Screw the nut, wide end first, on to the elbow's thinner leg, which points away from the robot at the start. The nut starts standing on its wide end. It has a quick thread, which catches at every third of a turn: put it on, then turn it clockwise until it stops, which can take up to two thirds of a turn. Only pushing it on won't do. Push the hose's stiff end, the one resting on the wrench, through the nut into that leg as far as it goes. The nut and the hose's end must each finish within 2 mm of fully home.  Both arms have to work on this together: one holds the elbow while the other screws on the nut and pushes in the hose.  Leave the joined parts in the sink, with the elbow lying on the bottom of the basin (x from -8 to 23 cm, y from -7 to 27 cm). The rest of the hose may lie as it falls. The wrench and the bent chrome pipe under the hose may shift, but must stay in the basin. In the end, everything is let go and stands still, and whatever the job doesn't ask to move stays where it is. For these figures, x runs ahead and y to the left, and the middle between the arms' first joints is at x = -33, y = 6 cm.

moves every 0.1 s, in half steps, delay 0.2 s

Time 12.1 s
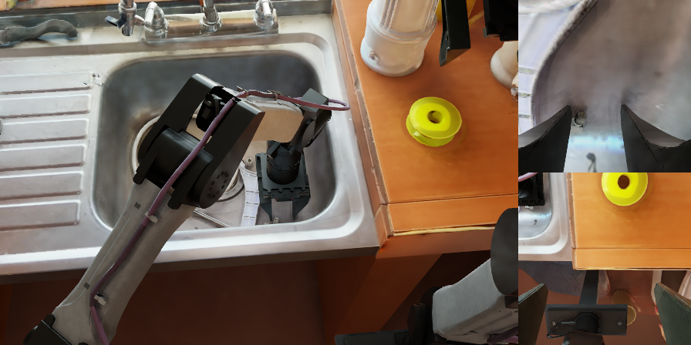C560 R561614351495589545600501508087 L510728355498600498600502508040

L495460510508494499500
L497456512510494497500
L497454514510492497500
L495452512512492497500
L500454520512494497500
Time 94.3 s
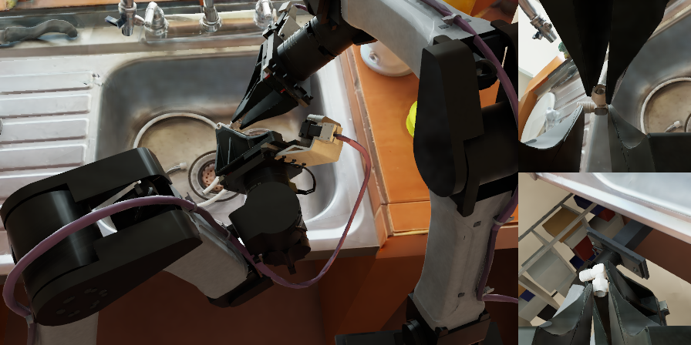C560 R491649354429568484569565468012 L488651352475495597565573520018

R506500502457540490490 L504498502
R508500501457540488490 L504498502
R510498503459540487490 L506498502
R510496503461540487490 L506498502
R512496503463540485490 L506498502
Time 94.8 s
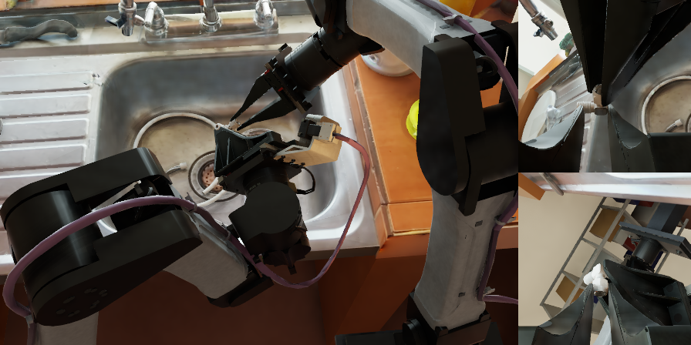C560 R491650354427566481559546434012 L488651352474495597565573521018

R512496503463540485490 L506498502
R510496503463538485490 L506498502
R510494503463538485490 L506498502
R512494503463540485490 L506498502
R512494503461540485490 L506498502
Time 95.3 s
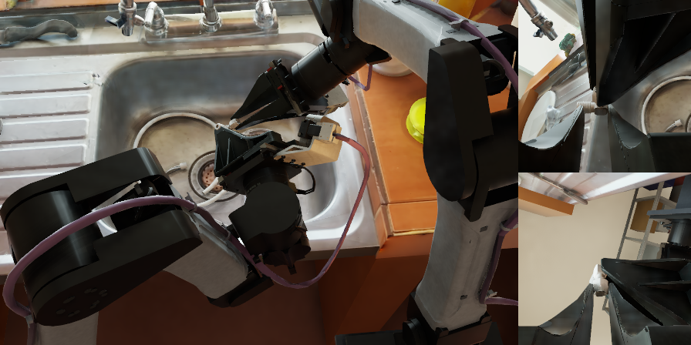C560 R492650353428566481544522413012 L488651352475495597565573521018

R512494503461540485490 L504498502
R512492503463540485490 L504498502
R512492501461540485490 L504498502
R500500500500500500490 L504498502
R500500500500500500490 L504498502
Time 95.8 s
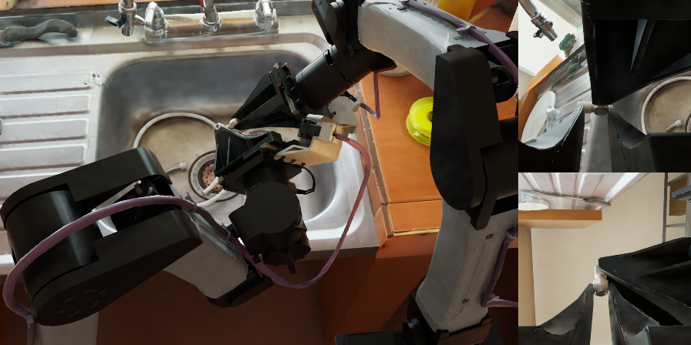C560 R492650353428567480523496403012 L488651352475495597565573520018

L504498502
L504498502
L504498502
R500500500500500500514 L504498502
R500500500500500500510 L504498502
R500500500500498500508
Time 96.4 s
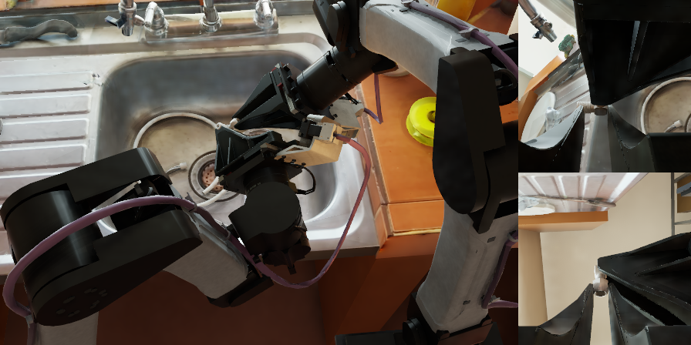C560 R492650353428567480522495403013 L488651352476495597565573520018

R506502502
R506502504
R504502504
R510498505
R513494507
R525484510
R533474515506498498500 L494500500
R536472525514492497500 L486502501498496502490
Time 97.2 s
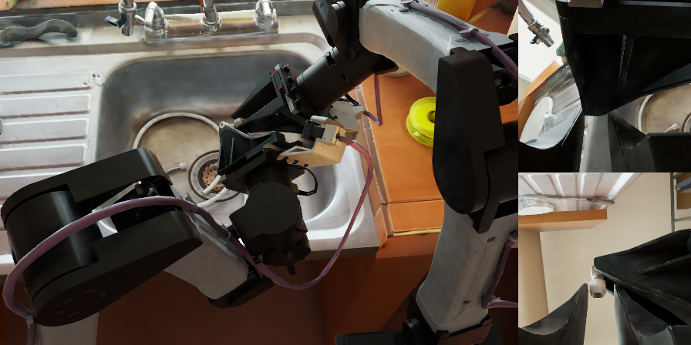C560 R493650352429567478522492403021 L490650352479495598566573518018

R537472533520488498500 L476506502498496506490
R531484543529480492500 L461516505493502513490
R526498550535474489500 L449528506490508521490
R522514556540468481500 L439532509488516527490
R525532560542466473500 L445526510490524527490
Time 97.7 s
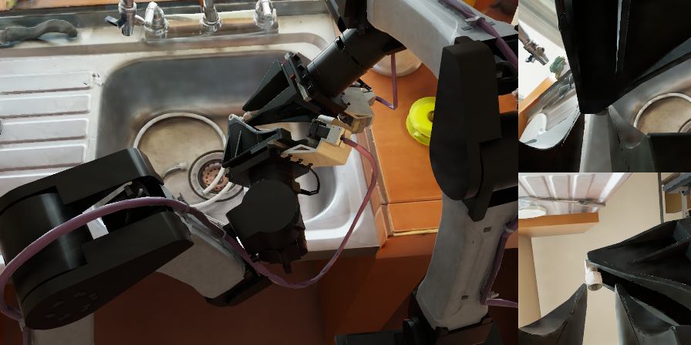C560 R496645354432569475530494405022 L491650355489494599564576511018

R525542558543464469500 L449522510490530529490
R524544556543462467500 L453526510489534533490
R525544558543462467500 L457528511489536535490
R527546560543462465500 L459528511489538537490
R529546561543462465500 L461528509491540537490
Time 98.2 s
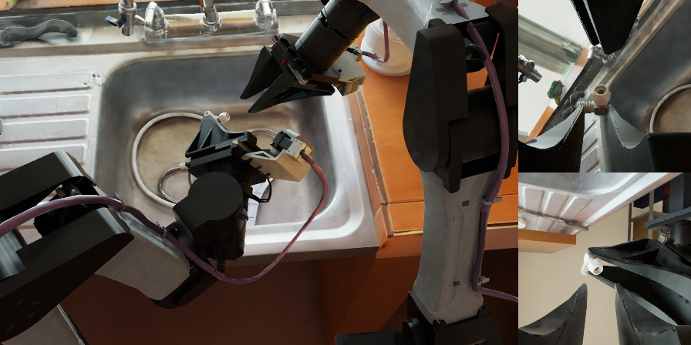C560 R496650362446581476550508414022 L482653358512501599552585493018

R531546561543462465500 L463526507491540537490
R533544563541462463500 L467530505491542539490
R533542565541464463500 L467528505491544539490
R533542567543464463500 L470528504493544538490
R535542567541464463500 L472528502495546538490
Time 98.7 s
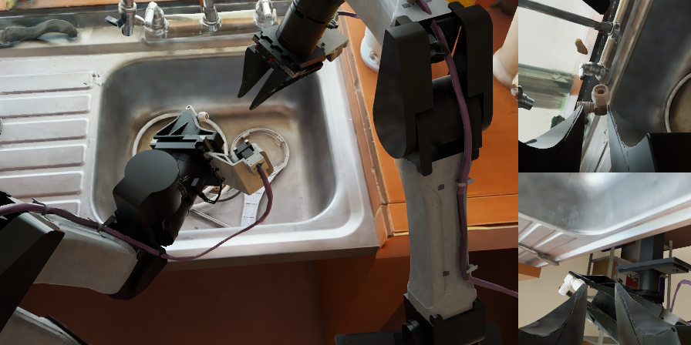C560 R495656368464592482571515431022 L474657363537514592530592474018

R535544567541464463500 L476526504495546538490
R533548567541464465500 L475518508497548536490
R527564562541468465500 L481498514506544531490
R521574558539470467500 L483490517510540529490
R521588542529476468500 L489492511510530523490
